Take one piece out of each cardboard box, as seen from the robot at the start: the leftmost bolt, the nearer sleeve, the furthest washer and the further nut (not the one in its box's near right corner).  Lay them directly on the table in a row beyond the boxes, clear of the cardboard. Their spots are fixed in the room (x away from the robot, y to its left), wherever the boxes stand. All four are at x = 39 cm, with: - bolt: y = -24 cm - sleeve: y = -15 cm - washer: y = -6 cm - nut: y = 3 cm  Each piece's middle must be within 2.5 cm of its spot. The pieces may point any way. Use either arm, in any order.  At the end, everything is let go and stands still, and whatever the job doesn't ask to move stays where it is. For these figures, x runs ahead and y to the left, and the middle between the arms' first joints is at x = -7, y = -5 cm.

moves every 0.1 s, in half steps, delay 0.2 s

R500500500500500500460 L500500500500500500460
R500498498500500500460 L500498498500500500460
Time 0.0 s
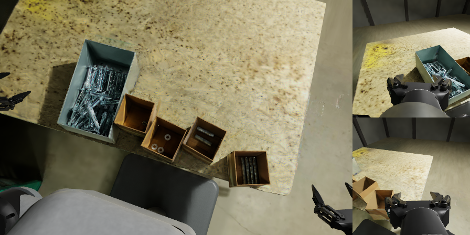C574 R601697260495558581600501506090e551659125 L387695330550561562577501436089e348660197

R500498498500500500460e501470494 L500498498500500500460e497472497
R500500498500500500462e501470494 L500500498500500500466e495472497
R501504496498500500474 L500502498498500500477
R500500500500500500486 L502500501500500500489
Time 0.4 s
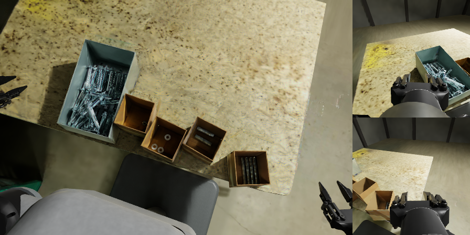C574 R601696260495558581600501506043e551657124 L387695329550560562577501436042e347658197

hold
hold
hold
hold
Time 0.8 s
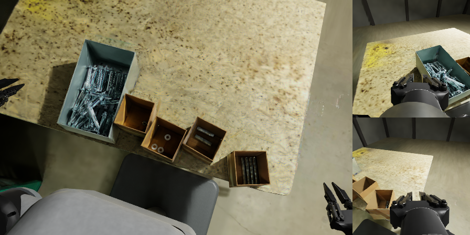C574 R601697260495558581600501506023e552655124 L387695329550561562577501437026e347657196

R496500507500498500500e507502503
R481502525500492502500e525506511
R461506552503484503500e550514521
R439510576503474505500e574518536
R416510591502466508500e594520552
R400508601501460506500e610518569
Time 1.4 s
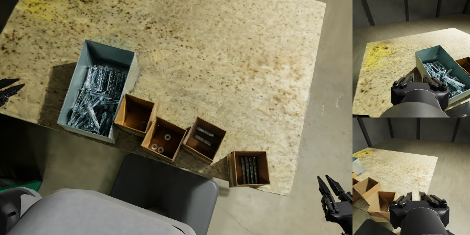C574 R596697266488557581599503513023e558657127 L387695329550561562577501436026e347657196

R382508603499456504500e618510586
R371508598496452501500e622500601
R362510587495448495500e622486618
R362514571491446490500e614468630
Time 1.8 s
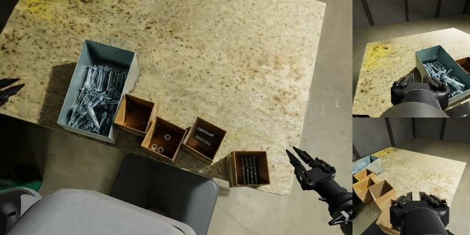C574 R575700285464557574592507539023e578659141 L387695329550561562577501436026e347657196

R367520553488448484500e602450639
R381526536485450481500e586434642
R398530520484454475500e567420640
R421536506483458471500e549410634
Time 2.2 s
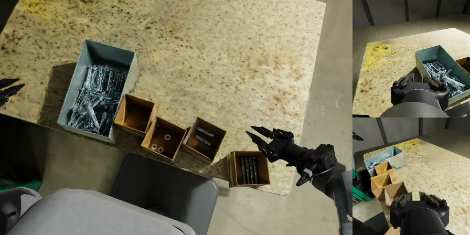C574 R549703298446564554573505568023e599652166 L387695329550561562577501436026e347657196

R439540496483462469500e531406626
R469540489484468467500e513398610
R490530490487474468500e501400594
R504528491489480470500e491412578
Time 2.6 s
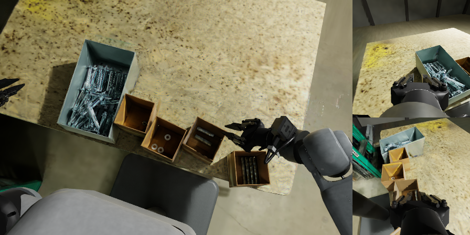C574 R535711298447579530552502585023e608636190 L387695329550561562577501436026e347657196

R512522491490484474500e487426560
R515516493493490479500e486444544
R511508495495494487500e489466525
R505504497497498495500e496484511
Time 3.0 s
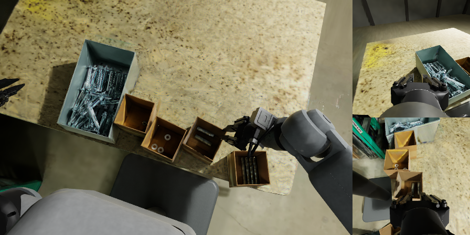C574 R536716296460590518541500591023e607621205 L387695329550561562577501436026e347657196

hold
hold
hold
hold
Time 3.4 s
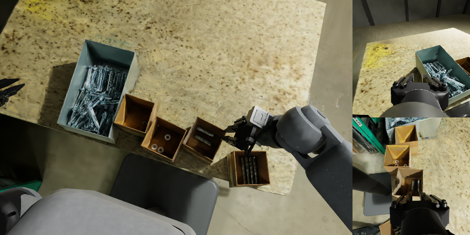C574 R537716295463592516539500592023e606616208 L387695329550561562577501436026e347657196

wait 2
R494502501e497494507
R481512506500498498500e492478528
R463524509497496497500e481456558
R448540504494496493500e465438588
R445556502493498489500e447426609
R446570496491498486500e428424625
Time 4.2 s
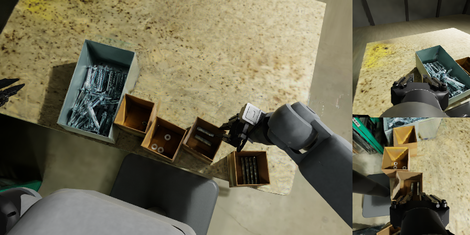C574 R532719298464592516540500592023e603611216 L387695329550561562577501436026e347657196

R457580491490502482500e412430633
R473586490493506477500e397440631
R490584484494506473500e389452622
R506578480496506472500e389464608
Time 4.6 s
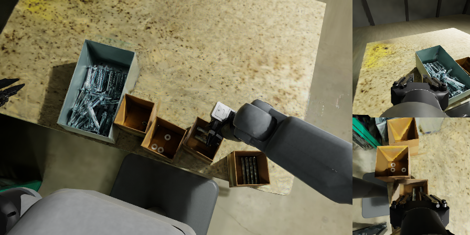C574 R523732300473595514544499590023e589597239 L387695329550561562577501436026e347657196

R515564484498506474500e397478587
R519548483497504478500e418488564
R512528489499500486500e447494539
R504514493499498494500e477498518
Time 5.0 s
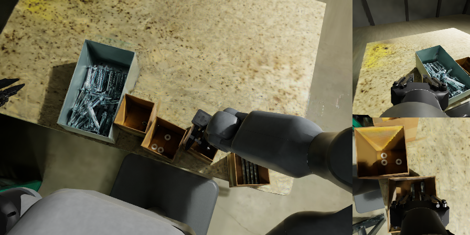C574 R525745299492599514550492586023e570591257 L387695329550561562577501436026e347657196

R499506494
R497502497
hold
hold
